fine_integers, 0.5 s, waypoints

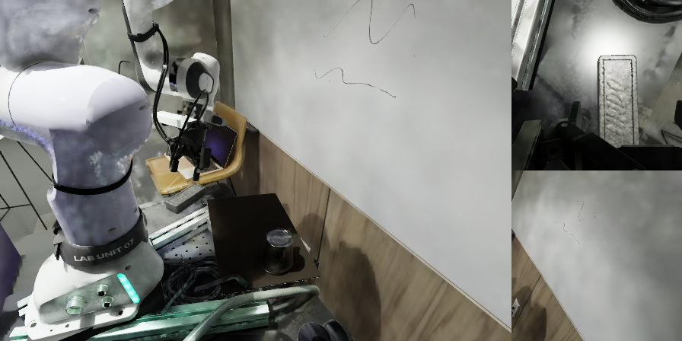R 186 296 89, -36 -21 -91, -50 86 0, 89. Camera 76 -414 499, 39 78 -49, 90 -44 0
18616,29589,8897,7105,-26231,1560,8868

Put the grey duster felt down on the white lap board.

18224,29065,1913,7112,-26227,1556,8846
